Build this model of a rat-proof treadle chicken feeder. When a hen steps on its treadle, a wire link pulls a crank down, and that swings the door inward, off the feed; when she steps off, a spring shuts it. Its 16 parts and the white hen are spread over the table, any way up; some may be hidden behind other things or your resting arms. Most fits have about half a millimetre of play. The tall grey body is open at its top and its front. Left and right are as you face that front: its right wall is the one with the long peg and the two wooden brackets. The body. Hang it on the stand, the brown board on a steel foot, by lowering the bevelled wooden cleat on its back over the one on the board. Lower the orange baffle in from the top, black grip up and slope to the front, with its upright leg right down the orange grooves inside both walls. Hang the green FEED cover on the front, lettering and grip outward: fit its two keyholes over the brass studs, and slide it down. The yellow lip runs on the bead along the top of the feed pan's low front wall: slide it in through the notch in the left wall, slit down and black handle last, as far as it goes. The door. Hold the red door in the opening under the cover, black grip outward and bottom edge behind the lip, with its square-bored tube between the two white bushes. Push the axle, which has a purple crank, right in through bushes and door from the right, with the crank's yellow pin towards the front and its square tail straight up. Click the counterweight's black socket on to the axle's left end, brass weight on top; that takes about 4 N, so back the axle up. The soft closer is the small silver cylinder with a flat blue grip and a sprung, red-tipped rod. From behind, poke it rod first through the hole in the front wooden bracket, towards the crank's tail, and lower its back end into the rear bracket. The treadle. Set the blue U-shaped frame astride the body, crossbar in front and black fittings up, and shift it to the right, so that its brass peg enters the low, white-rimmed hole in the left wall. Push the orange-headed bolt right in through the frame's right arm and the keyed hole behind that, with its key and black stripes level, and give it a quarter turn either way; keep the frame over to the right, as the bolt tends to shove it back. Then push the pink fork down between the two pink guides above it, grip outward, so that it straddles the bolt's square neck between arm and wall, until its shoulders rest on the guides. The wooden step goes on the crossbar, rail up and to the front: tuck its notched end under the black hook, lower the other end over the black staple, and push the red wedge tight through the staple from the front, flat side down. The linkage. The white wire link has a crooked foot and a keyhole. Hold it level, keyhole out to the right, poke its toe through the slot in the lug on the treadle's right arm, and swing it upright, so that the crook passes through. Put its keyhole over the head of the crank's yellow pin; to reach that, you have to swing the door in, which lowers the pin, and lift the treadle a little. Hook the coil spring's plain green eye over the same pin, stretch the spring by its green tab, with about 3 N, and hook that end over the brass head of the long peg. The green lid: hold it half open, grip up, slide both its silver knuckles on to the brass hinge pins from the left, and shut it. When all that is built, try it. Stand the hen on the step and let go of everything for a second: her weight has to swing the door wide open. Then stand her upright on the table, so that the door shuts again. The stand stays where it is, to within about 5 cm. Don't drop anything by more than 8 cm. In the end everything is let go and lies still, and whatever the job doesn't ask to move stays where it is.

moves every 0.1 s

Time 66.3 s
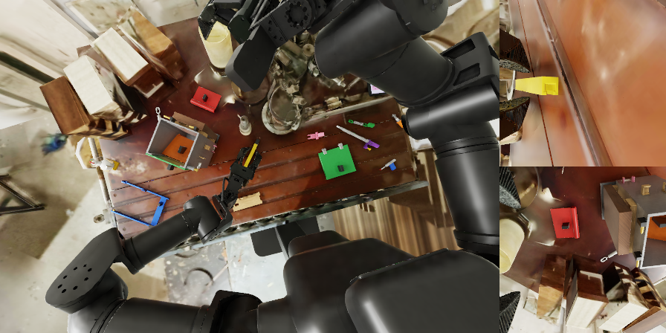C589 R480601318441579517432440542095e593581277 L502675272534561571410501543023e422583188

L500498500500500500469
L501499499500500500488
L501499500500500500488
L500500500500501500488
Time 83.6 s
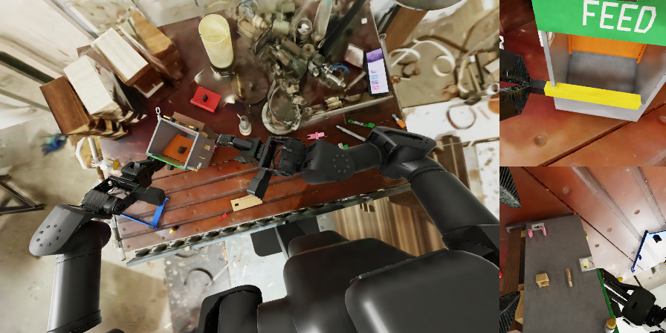C589 R472645267420558513451423541095e608622257 L417662266525578558484562423000e423578157

L504500497
L504500498
L503500498
L502500499
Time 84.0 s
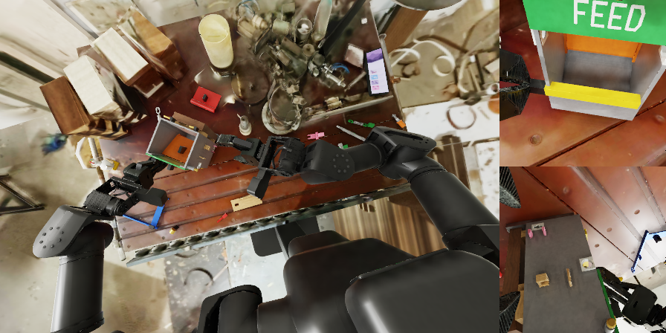C589 R472645267420558513451423541095e608622257 L418662266525578558484562423000e423579155

hold
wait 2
L496493495500500500540
L490486491500500500540
L483474501497493497540
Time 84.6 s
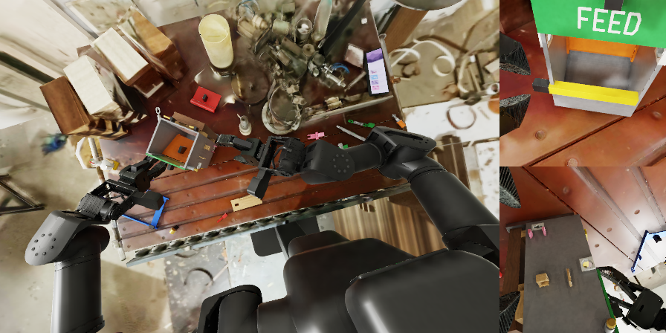C589 R472645267420558513451423541095e608622257 L416658264525579557486561422032e424579154

L478464512494486495530
L484464528494483494518
L492470539494483494510
L501477544493484494500
